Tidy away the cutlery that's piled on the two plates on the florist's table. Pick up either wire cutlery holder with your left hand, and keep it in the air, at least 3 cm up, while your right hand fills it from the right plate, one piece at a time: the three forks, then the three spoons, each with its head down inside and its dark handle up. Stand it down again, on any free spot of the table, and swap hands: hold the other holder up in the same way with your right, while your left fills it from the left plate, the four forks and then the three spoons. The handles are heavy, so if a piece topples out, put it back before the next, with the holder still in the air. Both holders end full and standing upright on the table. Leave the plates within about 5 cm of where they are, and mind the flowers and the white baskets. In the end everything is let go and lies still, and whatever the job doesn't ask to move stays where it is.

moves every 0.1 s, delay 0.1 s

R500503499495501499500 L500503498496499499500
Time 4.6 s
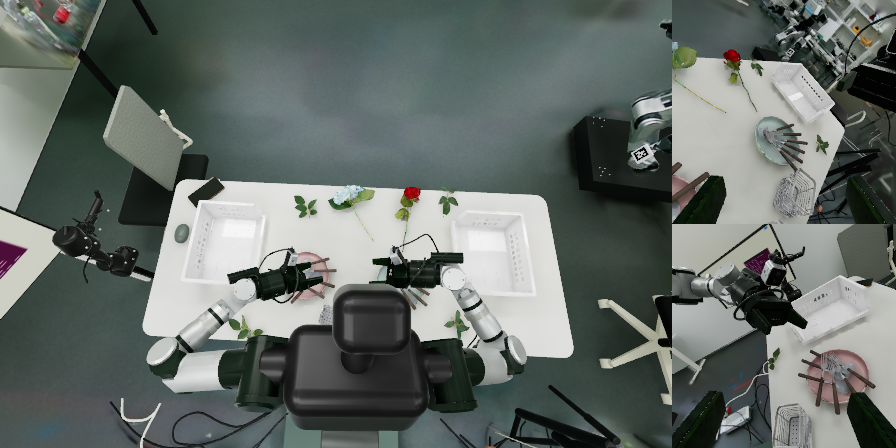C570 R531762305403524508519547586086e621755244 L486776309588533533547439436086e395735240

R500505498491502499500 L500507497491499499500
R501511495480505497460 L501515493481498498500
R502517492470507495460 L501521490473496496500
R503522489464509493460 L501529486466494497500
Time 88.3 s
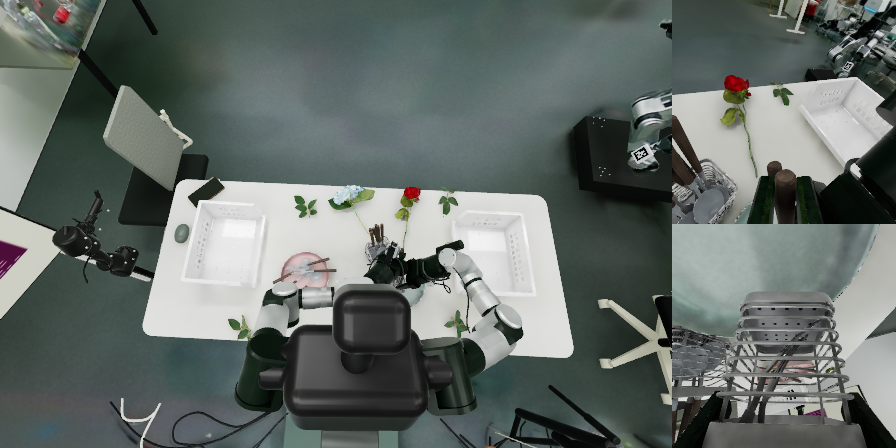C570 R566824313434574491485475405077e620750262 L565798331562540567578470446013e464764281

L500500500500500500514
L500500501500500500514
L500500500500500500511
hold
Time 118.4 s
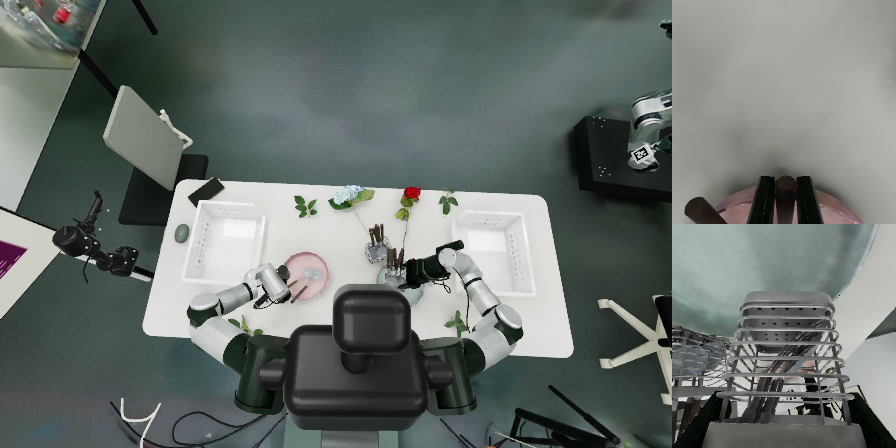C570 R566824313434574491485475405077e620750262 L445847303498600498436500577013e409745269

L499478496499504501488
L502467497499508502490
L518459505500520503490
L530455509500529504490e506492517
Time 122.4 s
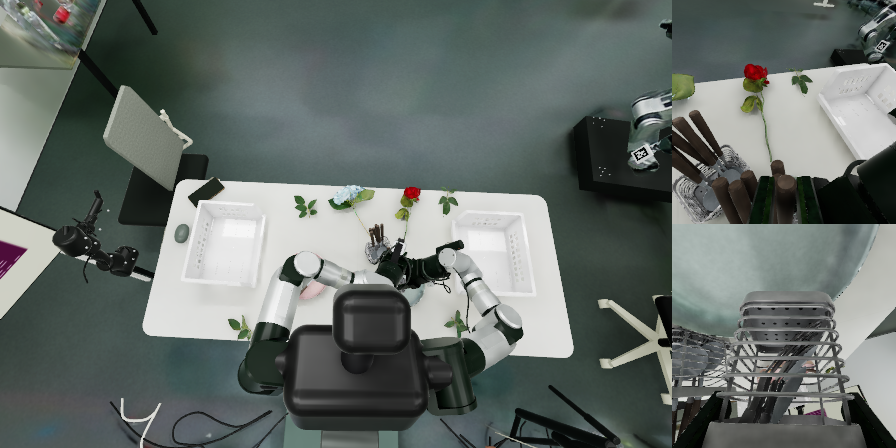C570 R566824313434574491485475405077e620750262 L565795330547555569588479457013e478735300

L500508497
L499504499500499500514
L499503499500500500514
L499501500500500500511
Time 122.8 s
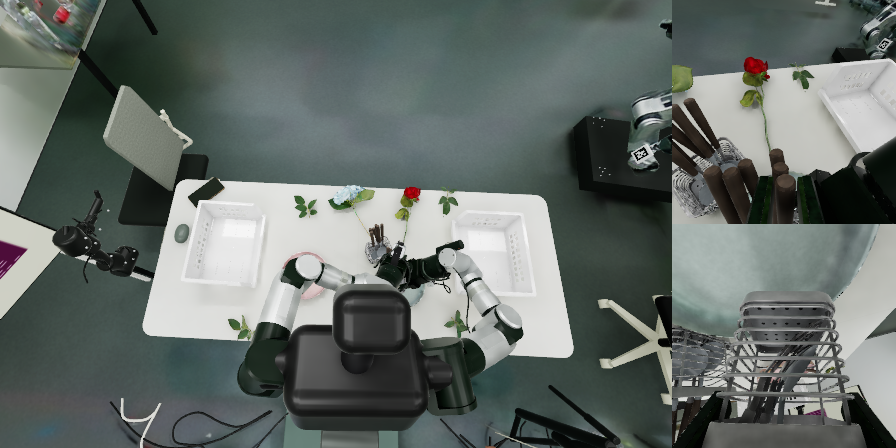C570 R566824313434574491484475405077e620750262 L565798329547555569588478457019e478738298

hold
hold
hold
L497498497
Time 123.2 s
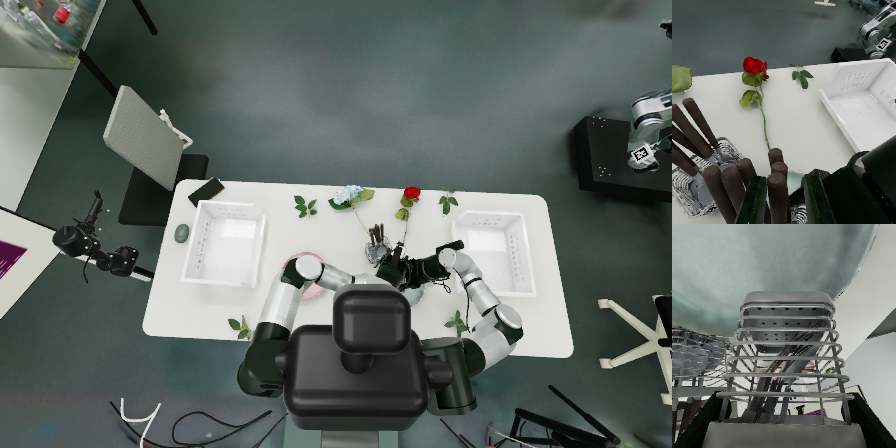C570 R566824313434574491484475405077e620750262 L565798329547555569588478457026e478738298

L495494494
L487489491499496501500
L479486490497491501500
L468489490494481502500
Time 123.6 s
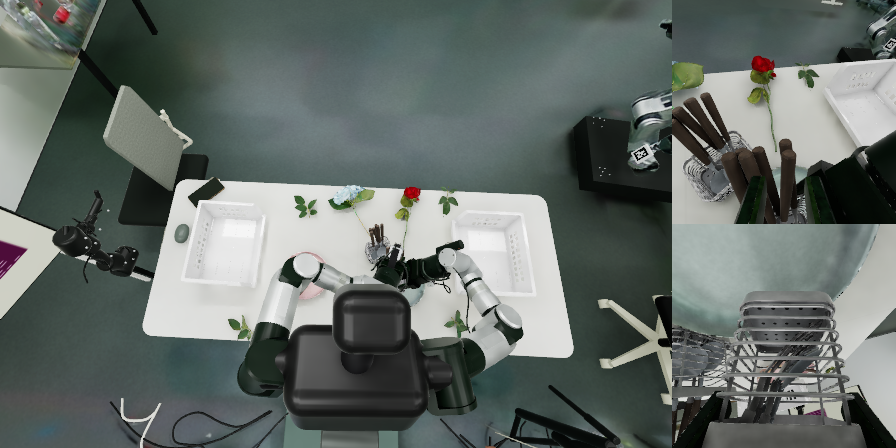C570 R566824313434574491485475405077e620750262 L560795326543557570590479462026e477738299

L458495493491472503500
L453504493488466503500e502518490
L450510494486461502500e502520489
L447515493485459499500
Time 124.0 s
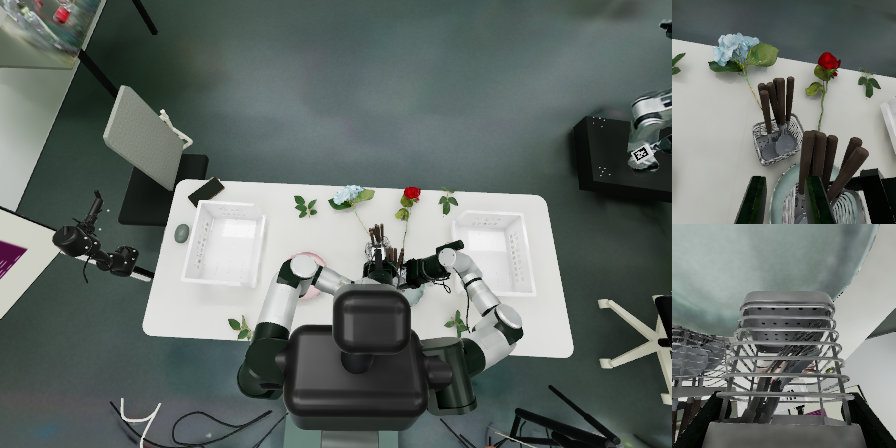C570 R566824313434574491485475405077e620750262 L541795324507568573598482507026e476741298

L447515492486459498500
L446518489485458496500
L447516492488459495500
L446517491490460493500
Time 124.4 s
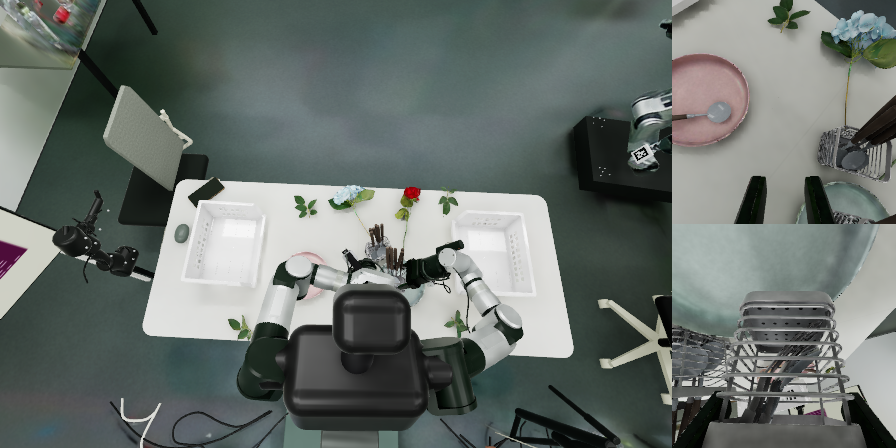C570 R566824313434574491485475405077e620750262 L519802319472583548573486566026e472743297

L446520487490459491500
L446524482491459488500
L446526480493458487500e440508491
L446529476494458486500e435504486
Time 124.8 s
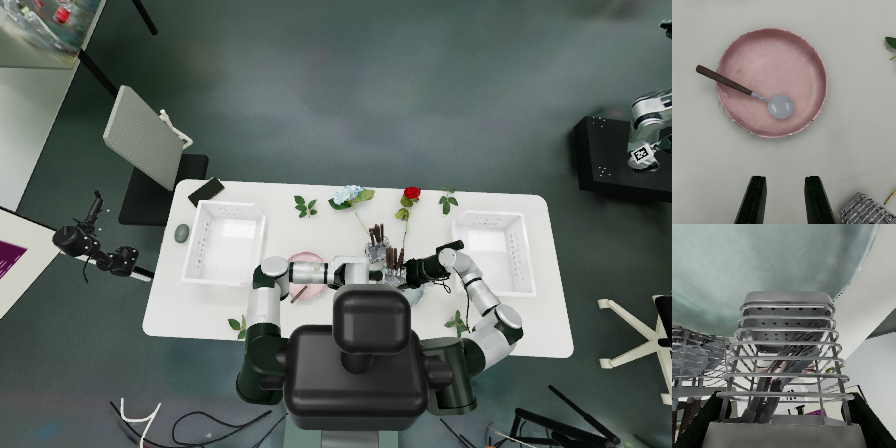C570 R566824313434574491485475405077e620750262 L497811313466593516520490598026e454746296

L446528477497459487500
L446531473499459487500
L446532471501459486500
L451530472502463488500
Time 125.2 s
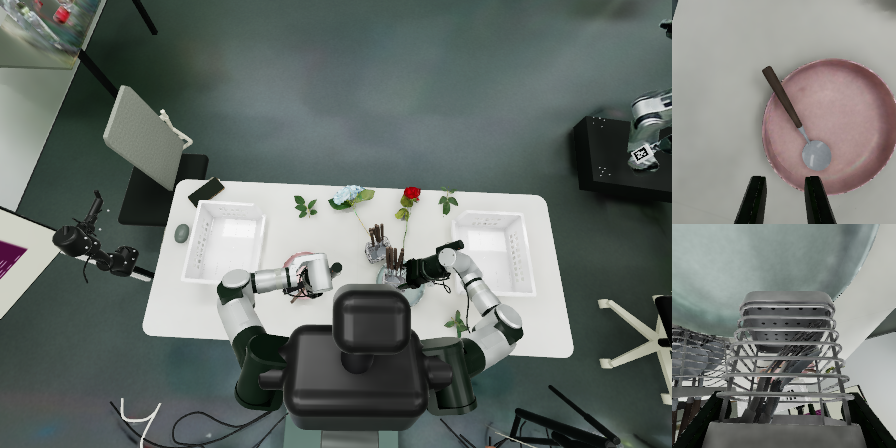C570 R566824313434574491485475405077e620750262 L476823304483599497458495591026e428748285

L456527474503468491500
L470518482503478494500
L480511487501487496500
L493504496501494498500
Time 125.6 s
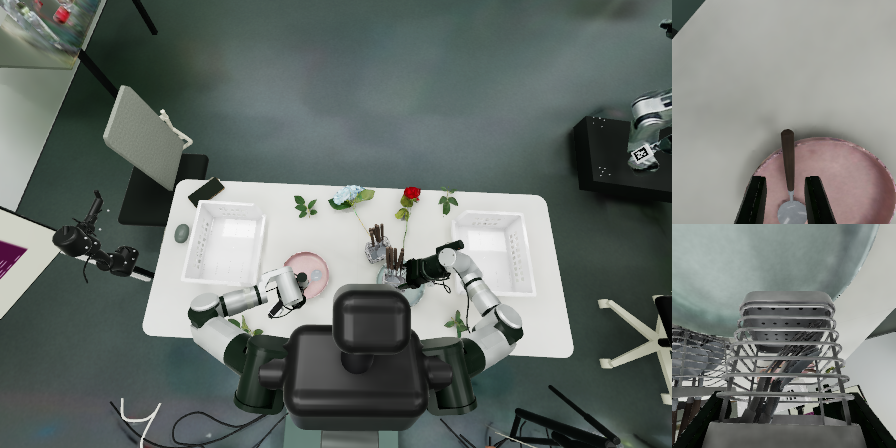C570 R566824313434574491485475405077e620750262 L460833295497600497425499567026e410747269

L497502499
hold
hold
hold
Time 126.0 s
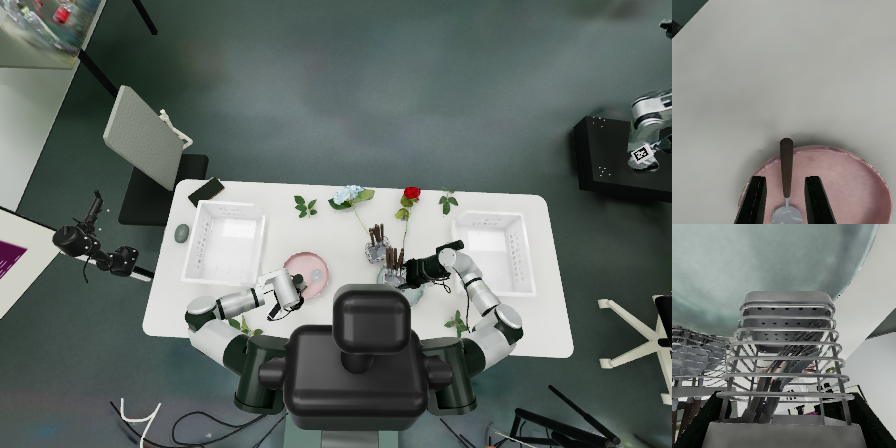C570 R566824313434574491485475405077e620750262 L459834294497600497423500564026e409747267

hold
L501504501
L500508501
L501517501
L501525500
L501527499
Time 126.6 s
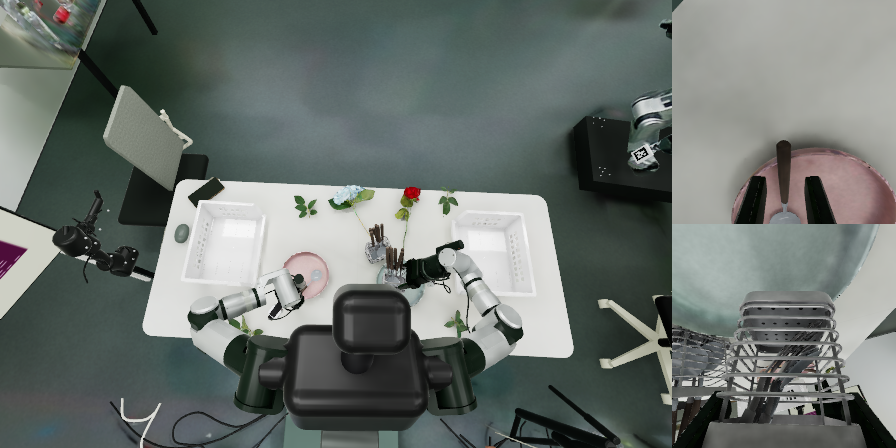C570 R566824313434574491485475405077e620750262 L459839295497600498423499564026e410749267

L500525498
L500516498
L500508498
L500504499500500499474
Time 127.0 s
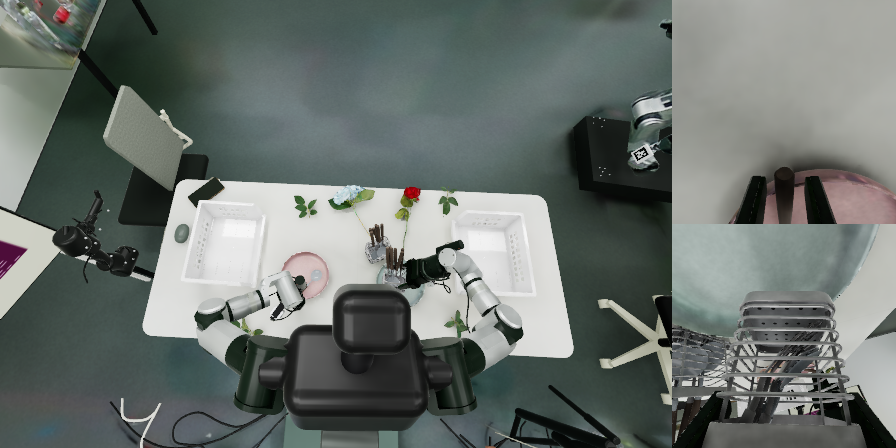C570 R566824313434574491485475405077e620750262 L459846295497600498423499564026e413753266

L500502499500500499474
L498496498500500500487
L497490496499500500488
L499477496499504501488
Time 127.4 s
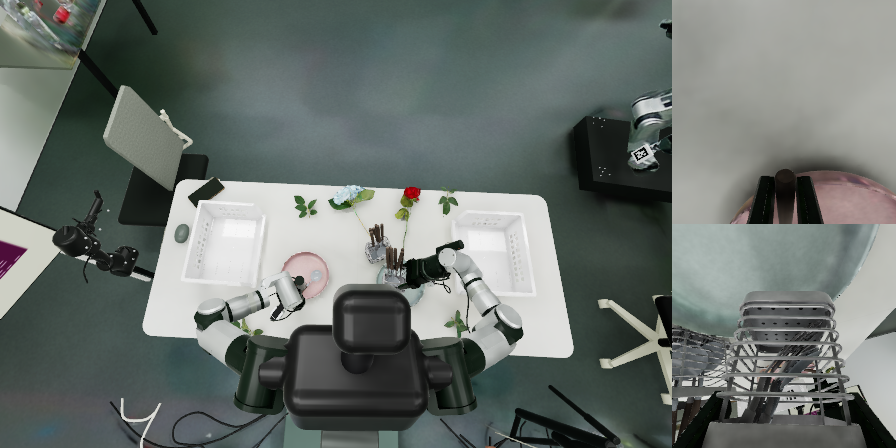C570 R566824313434574491485475405077e620750262 L459846295498600498423500564013e413752266

L501467498500508501490
L513459505500519502490e499490512
L523457510499529504490e510495523
L539456516500537505490
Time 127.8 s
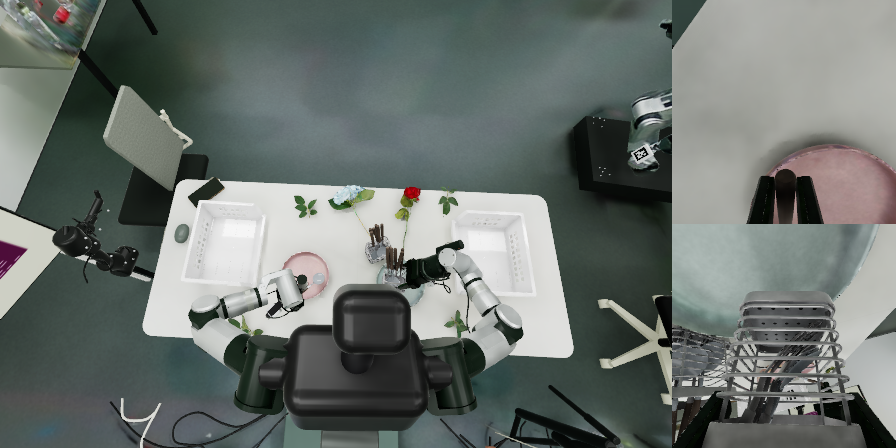C570 R566824313434574491485475405077e620750262 L461833294493600496437499578013e412748270

L545458519500543506490
L550459521501545507490
L549460522502545508490
L551460522503545508490
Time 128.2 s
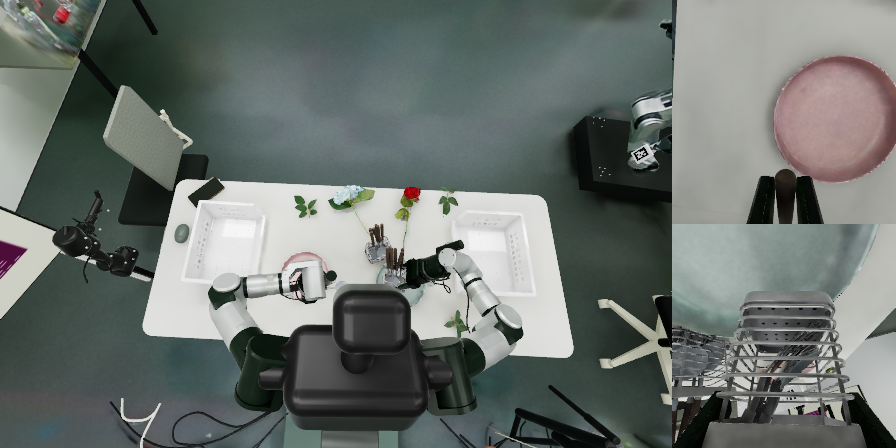C570 R566824313434574491485475405077e620750262 L479816301482598503494496600013e427746287

L551461523505543508490e556468541
L554462523508543508490e557461537
L554462526510544509490
L557464525512544508490
